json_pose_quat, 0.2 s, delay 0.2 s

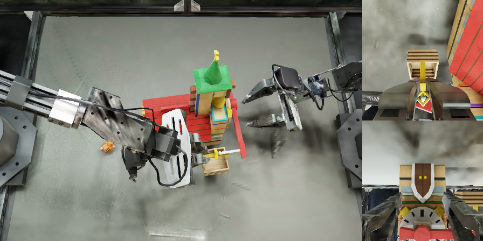R 75 -147 69, -12 86 -50, -99 -14 0, 54. L -52 -37 120, 8 -51 -85, 99 15 0, 8. Camera -267 12 839, 38 0 -92, 1 -100 0
{"right": {"position": [0.075, -0.147, 0.069], "rotation": [0.329, -0.655, 0.565, 0.378], "gripper": 0.054}, "left": {"position": [-0.052, -0.037, 0.120], "rotation": [0.206, 0.628, 0.730, -0.175], "gripper": 0.008}}

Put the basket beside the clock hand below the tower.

{"left": {"position": [-0.052, -0.039, 0.116], "rotation": [0.204, 0.629, 0.731, -0.171], "gripper": 0.000}}
